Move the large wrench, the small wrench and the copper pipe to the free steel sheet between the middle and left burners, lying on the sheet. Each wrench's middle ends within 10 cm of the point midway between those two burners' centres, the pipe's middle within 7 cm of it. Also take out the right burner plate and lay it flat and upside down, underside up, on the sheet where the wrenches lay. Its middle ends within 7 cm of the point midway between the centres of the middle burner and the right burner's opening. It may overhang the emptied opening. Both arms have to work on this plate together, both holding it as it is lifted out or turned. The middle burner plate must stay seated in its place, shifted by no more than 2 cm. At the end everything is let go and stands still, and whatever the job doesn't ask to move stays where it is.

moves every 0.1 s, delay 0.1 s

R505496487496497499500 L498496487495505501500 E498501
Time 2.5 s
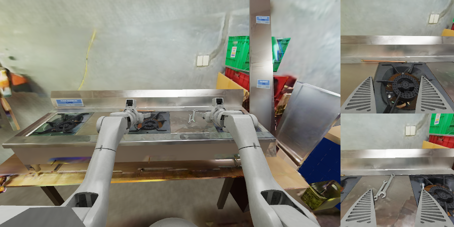C530 R558605444495544590600504503119e553588286 L451609441502545589600498498119e435588285 E500530

R511491474492494498500 L497492472491509502500
R516488469491493498500 L493487467490511504500
R517487469491493498500 L493488467489511504500
R517487469491493497500 L492487467489511504500
R519486468491494497500 L492486467490511504500
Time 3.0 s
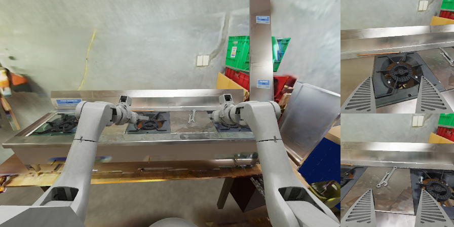C530 R561601429484557581599504516119e566587288 L452605425519560577598498478119e420581287 E500530

R517491481494498497500 L484492481493504505500e435452503
R522491475492496496500e583471505 L486492476491505505500e438441505
R525490465489493495500e589460503 L486491469488507506500e440431505
R532488460488491493500e591450500 L487489466488508506500e449428507
R536486459488490493500e586443497 L488487467488507506500e459430508
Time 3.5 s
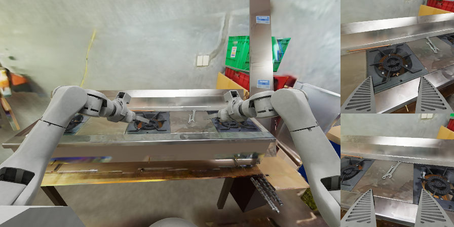C530 R562599421479564574597504524119e589580290 L454604414524570568595498468119e400564289 E500530

R540486462489490492500e575439494 L491488474489505506500e474440510
R542486472492491491500 L495487483492503505500
R529489475492489493500 L505488488494501504493
R525493476492488493500 L513493487494501503493
R526491478493487493500e531448491 L518495489494501502491e503474517
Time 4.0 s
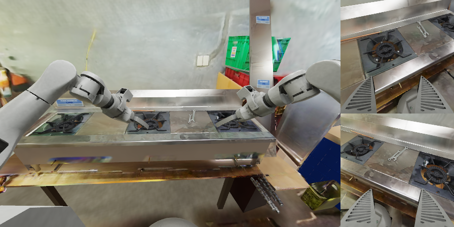C530 R574596402471580553588501547119e618554287 L457602400524583550592498460112e392541296 E500530

R525489480493486494500e525451491 L522497490494500502494e505472519
R528483485495486494500 L522492496496498503491
R524484486496485494500 L526493498496497502494
R523487484496484494500 L532497497496497501492
R522489484495483494500 L531493501497496502494
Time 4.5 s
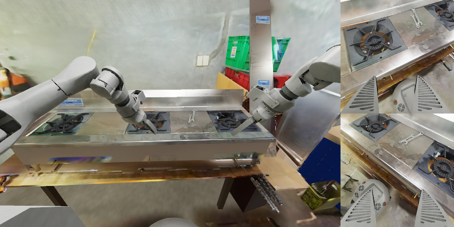C530 R584597389469589532572500570119e627537284 L472606392520590538592496461098e397528306 E500530

R523491483495483494500 L532489502498496502491e519448524
R521492483496483494500 L534484505499497501494
R524495482497484494490 L537486504499497501492
R525497481497484494490 L536494500497497502494e536461522
R527500480497484494484 L537491501497497502491
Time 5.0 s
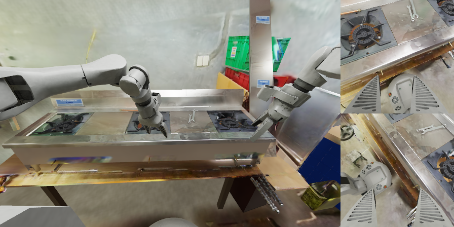C530 R594600376472595512548503588108e629531282 L487609388513594531594498467083e410510317 E500530

R530485488500484495489 L539491500497497501494
R532479490502483495484e505458487 L538498497496498502492
R536480487502481494490e504455485 L537500496496498502494
R538480486502480494483e503457485 L535500496496498502491
R537480488503481494489e502462486 L529500496497498502494e539483506
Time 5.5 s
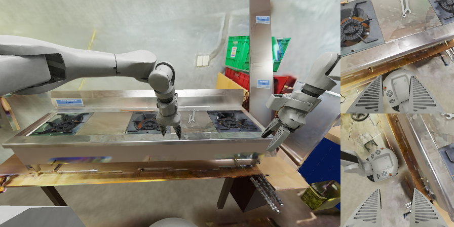C530 R605602366478597502528505596077e630519278 L505609385509597523596498472068e429499325 E500530

R534480492504483494495e502468488 L524500497498498501500e534485503
R521479502505490497500e501477493 L516496501
R510481508504494498489 L512497501499500500494
R509493500501494498489 L512501498498499501494e522489499
R510500493499495498495 L511502497e525486498
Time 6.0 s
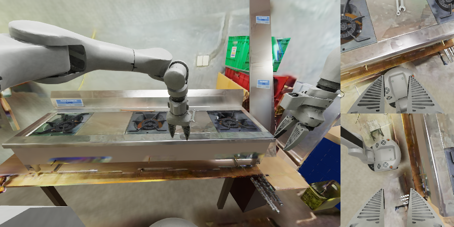C530 R615597363483599501510501599059e631510274 L512611383507598519597498474060e441494326 E500530

R508501494499496499500 L512496501500500500500
R507499496500496499500 L510496501
R506500496500497499500e500487498 L508500499499499500500
R506499496500497498500e500485499 L507501498e518491497
R506494502501497498500 L507501498499500501500e520490496
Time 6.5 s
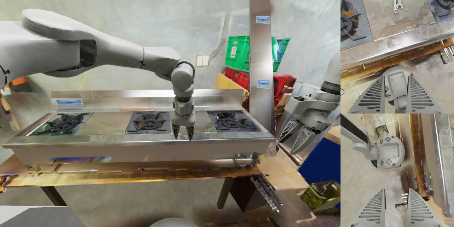C530 R618599359486599498505502600059e631508274 L516611382506598517597498476060e448491325 E500530

R504496501501497499500 L508495502
R503500499 L505498500
R502501499
R501501498
R501501498
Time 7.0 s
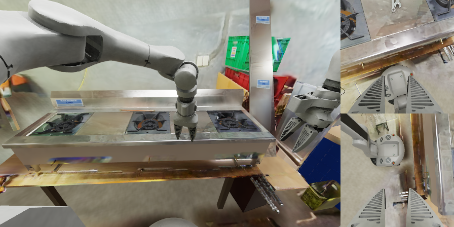C530 R619598360486599499502501600059e631506274 L518610382506598518597499475060e452489325 E500530

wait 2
B505499500
B509497501
B514496501
B518494501
B520493501
B521493501
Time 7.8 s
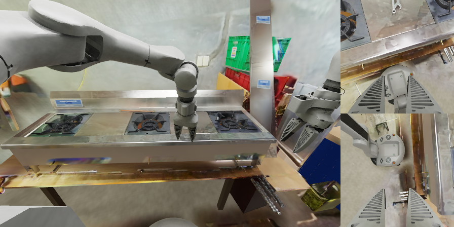C530 R619598360487599499502501600059e631506274 L518610383506598518597499475060e452489325 E500530

B521493501
B521493501
B521493501
B521493501
B521492501
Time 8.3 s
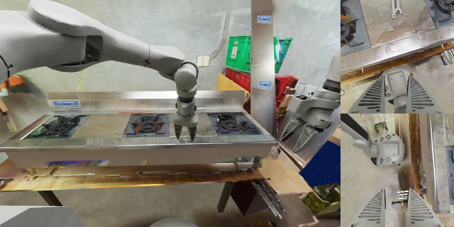C530 R620600360487599499502501600059e632508275 L518612383505598518597499476060e453491325 E500530

B521492501
B521492501
B521493501
B521493501
B521493501
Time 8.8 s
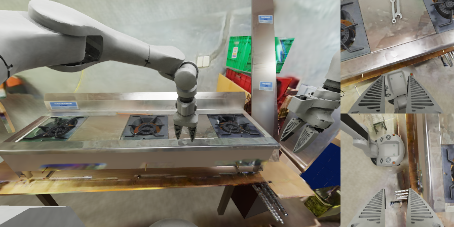C529 R618600361487599499503501600059e629508275 L516612386506598518597499474060e450491329 E500530

B521493501
B521492501
B521492501
B521492501
B522493501
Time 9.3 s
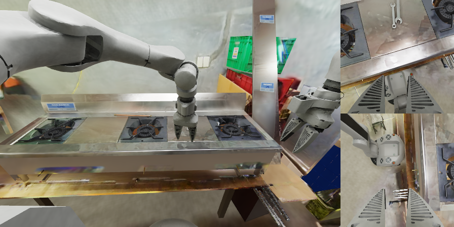C530 R620602359487599499502501600059e632510273 L518614382506598518597499475060e453493324 E500530

B522493501
B522493501
B521493501
B521492501
B521492501
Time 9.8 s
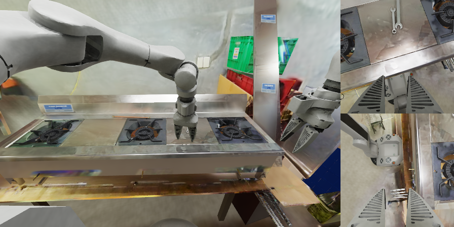C531 R618603360487599499503501600059e630511274 L517615383506598518597499475060e451494326 E500530

B521492501
B521493501
B521493501
B521493501
B521493501
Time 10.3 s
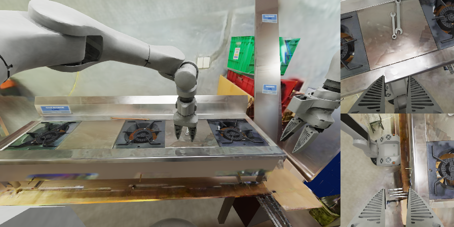C530 R621600358487599499503501600059e632508272 L520612382506598518597499474060e454492325 E500530

B521493501
B521492501
B521492501
B521492501
B521492501
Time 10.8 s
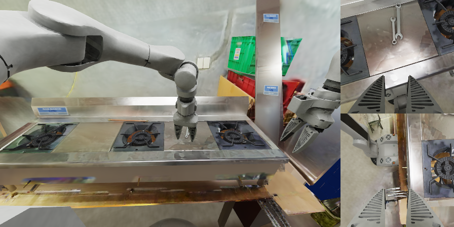C530 R622600362487599499502501600059e634508276 L520612385505598518597499475060e455492327 E500530

B522493501
B522493501
B522493501
B521493501
B521493501
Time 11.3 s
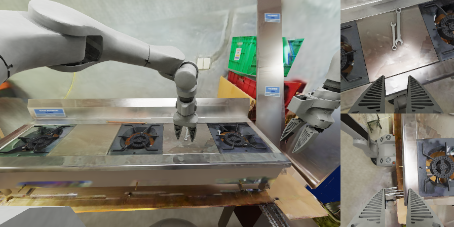C531 R619602358487599499502501600059e632510272 L518614381505598518597499475060e453493323 E500530

B521492501
B521492501
B521492501
B521493501
B521493501
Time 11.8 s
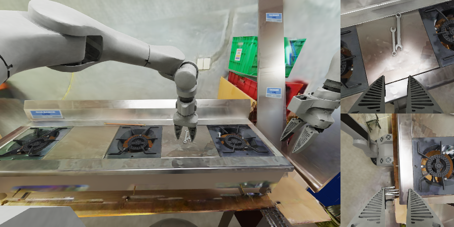C530 R624602359487599499502501600059e636510273 L523614383506598518597499475060e457493325 E500530

B521493502
B521493501
B521492501
B521492501
B521492501
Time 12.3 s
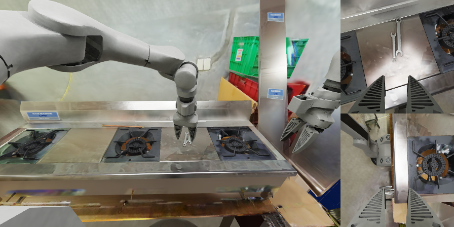C530 R621600359487599499502501600059e632508273 L519612382506598518597499475060e454491324 E500530

B521493501
B521493501
B521493501
B521493501
B521492501
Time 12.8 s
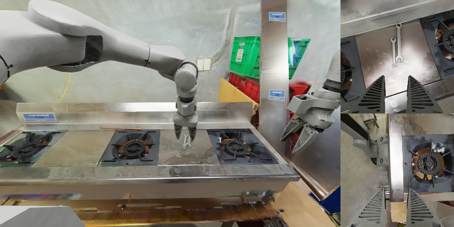C530 R623600359487599499503501600059e634508273 L522612383506598518597499474060e456491326 E500530

B521492501
B522492501
B522493501
B522493501
B521493501
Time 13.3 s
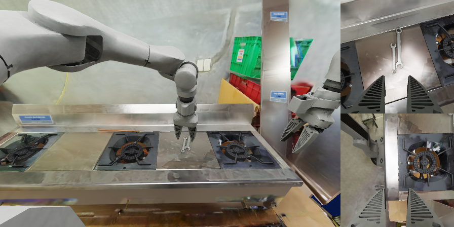C530 R619602357487599499503501600059e631510271 L518614381506598518597499475060e452493323 E500530

B521493501
B521492502
B521492501
B521492501
B521492501
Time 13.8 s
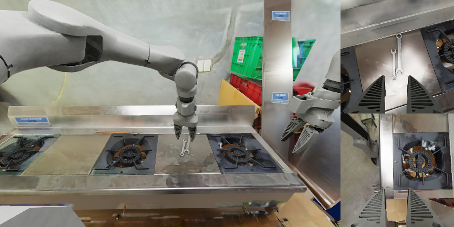C531 R620602357487599499503501600059e631510271 L519614382506598518597499474060e453494324 E500530

B521493501
B521493501
B521493501
B521493501
B521492501
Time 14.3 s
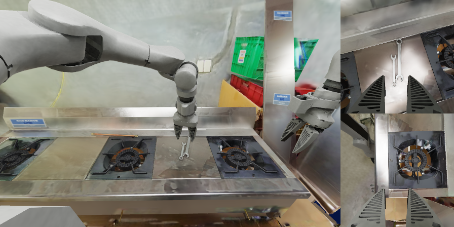C530 R623601359487599499503501600059e635509273 L522613383506598518597499475060e456492326 E500530

B521492501
B521492501
B521493501
B521493501
B521493501
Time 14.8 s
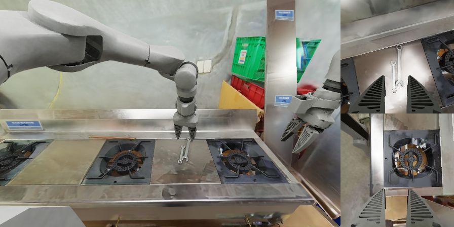C530 R620604361487599499502501600059e632512275 L519616385506598518597499475060e453496327 E500530

B521493501
B522492501
B522492501
B522492501
B521493501
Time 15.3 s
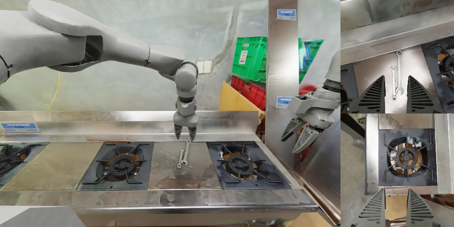C530 R621597357487599499503501600059e632505271 L519609381506598518597499475060e454488324 E500530

B521493501
B521493501
B521493501
B521492501
B521492501
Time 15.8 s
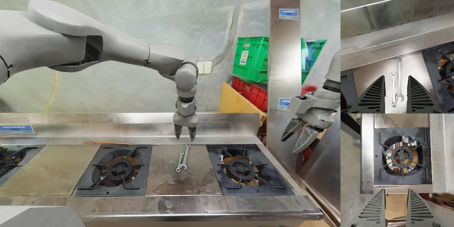C530 R619602355487599499502501600059e631510269 L518614379506598518597499475060e452493321 E500530

B521492501
B521492501
B521493501
B517494501
B512496501
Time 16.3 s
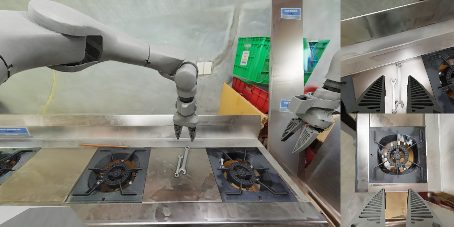C530 R621604361487599499503501600059e633512274 L520616385506598518597499475060e454495327 E500530

B507497501
hold
hold
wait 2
L501511499499499500490
L503522496499499500490
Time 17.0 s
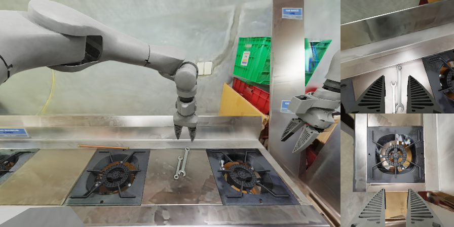C530 R623603356487599499502501600059e636511271 L522616379505598518597499476054e457495321 E500530

L502518496
L502517497500499500491
L503518497500499500490
L503520495500500500495
L503512497
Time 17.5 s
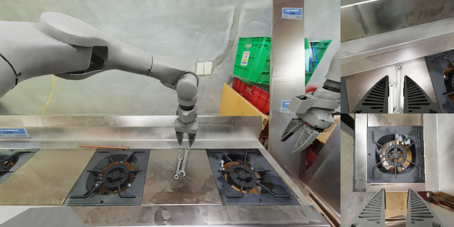C530 R623603356487599499502501600059e636511271 L523624378505598517597499478039e458499323 E500530

L502510497500500500490
L502510498500500500490
L502510498
L502509498
L501509500
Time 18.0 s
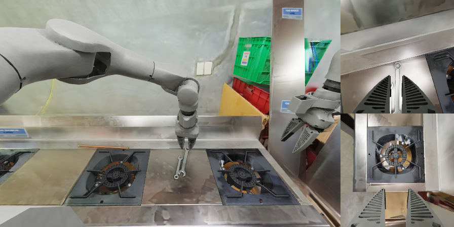C530 R623603356487599499502501600059e636511271 L523628377505598517597499477029e459501323 E500530

L501509500
L501508500
L501506500
L500503501
hold
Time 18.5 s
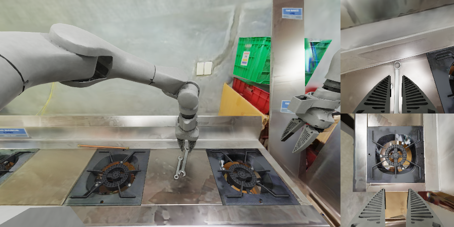C530 R623603356487599499502501600059e636511271 L524631376505598517597499477029e460503323 E500530

hold
hold
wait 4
L501503500
L501506500500501500500
L502506499
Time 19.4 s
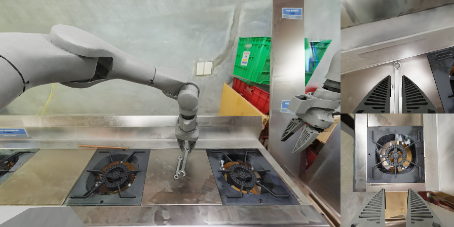C530 R623603356487599499502501600059e636511271 L524632377505598517597499477029e460504324 E500530

L501506499
L501507499
L500506499
L501506500
L501507500
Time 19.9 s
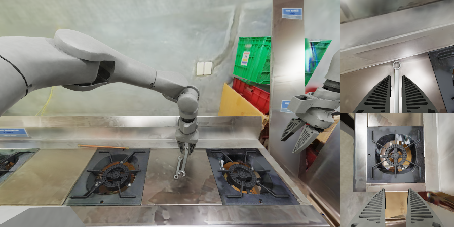C530 R623603356487599499502501600059e636511271 L524635376505598517597499477029e461505324 E500530

L501505500
L501504500
L500504500
L500505500
L501504500
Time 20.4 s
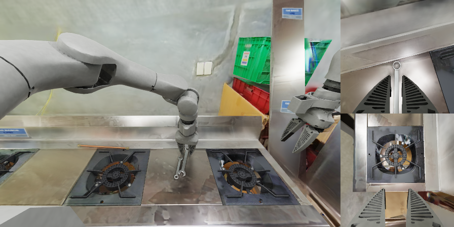C530 R623603356487599499502501600059e636511271 L524638376505598517597499477029e461507324 E500530

L501504500
L501504500
L500500500
hold
L500499500
L500498499
hold
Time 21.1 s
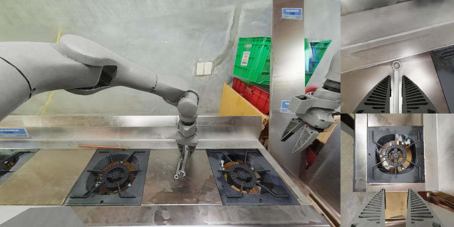C530 R623603357487599499502501600059e636511271 L524638376505598517597499477029e461507324 E500530

L500499500500500500471
L500499500500500500471
L500499500500500500488
L500499501500500500488
L500499501500500500488
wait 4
L500486500
L500471500
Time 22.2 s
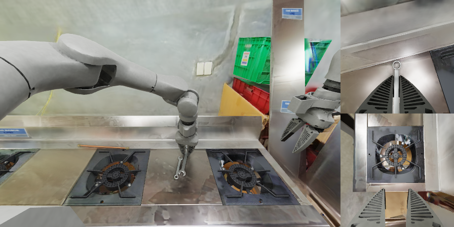C530 R623603357487599499502501600059e636511271 L524636376505598517597499477013e460505324 E500530

L494470500
L486476500500499500490
L478484498500497500490
L473489498500496500490
L467495498500496500490
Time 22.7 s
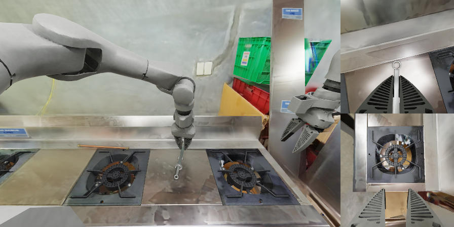C530 R623603357487599499502501600059e636511271 L516626375504598517598499479013e452498322 E500530

L464497499500496500490
L463498499500495500490
L464498500501495499490
L464498500501496499490
L464498499500496499490e477488491
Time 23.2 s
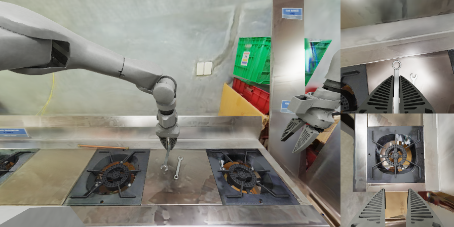C530 R623603357487599499502501600059e636511271 L498625374503598517599499487013e438494320 E500530

L464498499500496500490e479488490
L466494501501496500490
L465496500501495499490
L465498499501495499490
L465498499501496500490
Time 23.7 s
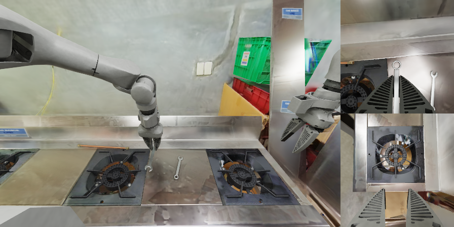C530 R623603357487599499502501600059e636511271 L480624372502598517600499494013e426491314 E500530

L465498499501496500490e480493487
L465498498500496499490e481493487
L466496500501496499490
L466497500501496500490
L466498498500496500490
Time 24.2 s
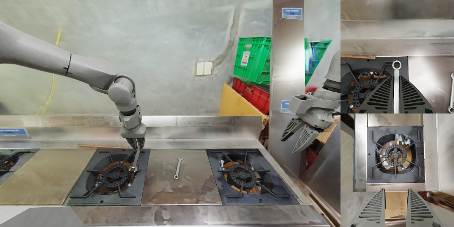C530 R623603357487599499502501600059e636511271 L461624371500598518600499502013e415489307 E500530

L465498498500496500490
L465499498500496499490
L465499498500496499490
L464499498500496500490e485498484
L464498499501496500490e486497485
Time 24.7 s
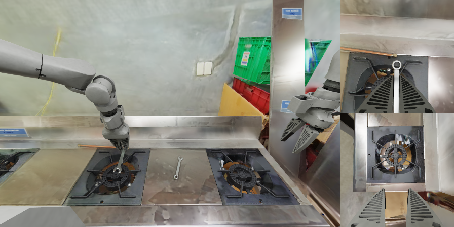C530 R623603357487599499502501600059e636511271 L443624369499599517600500509013e405490300 E500530

L465496501501496500490
L465497501501496499490
L464499500501496499490
L464499499501496500490
L464499499500496500490
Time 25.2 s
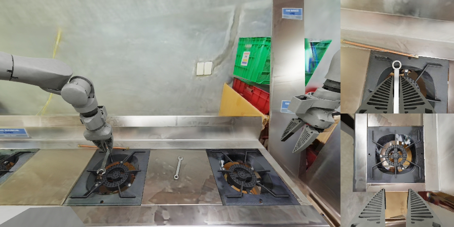C530 R623603357487599499502501600059e636511271 L425624368498598518599499516013e398491292 E500530

L464499499500496500490
L463499499501495500490
L464500499501495499490
L464500499500496499490
L463500498500496500490
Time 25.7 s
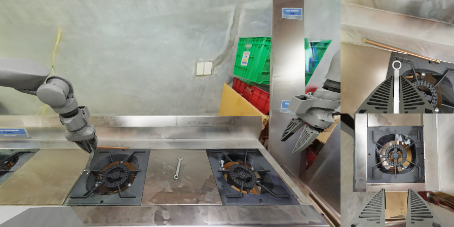C530 R623603357487599499502501600059e636511271 L407624367497598518597499523013e393493285 E500530

L463500498500496500490
L464500498500496500490
L463501497500495500490
L463501497500495500490
L463501497500496500490
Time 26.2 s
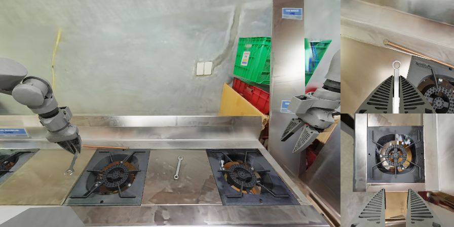C530 R623603356487599499502501600059e636511271 L389623365496598517595499531013e390496282 E500530

L463501497500496500490
L462502496500496500490
L464504495500496501490
L466505495499496501490
L472511496499497500490
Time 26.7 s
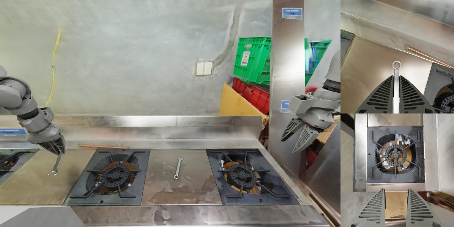C530 R623603357487599499502501600059e636511271 L371624364494598518593499537013e390497282 E500530

L477515497499498500490
L486512497
L494512499
L498514500
L498515500
